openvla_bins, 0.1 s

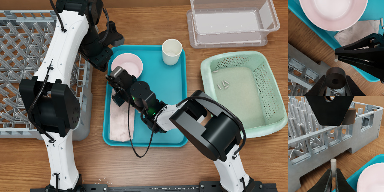R -119 -58 857, -73 -52 44, 66 -71 26, 4. L -137 -97 801, 12 47 87, 71 57 -41, 21. Camera 868, -1 -36 -93

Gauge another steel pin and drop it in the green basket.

128 128 128 128 128 128 0 128 128 128 128 128 128 0
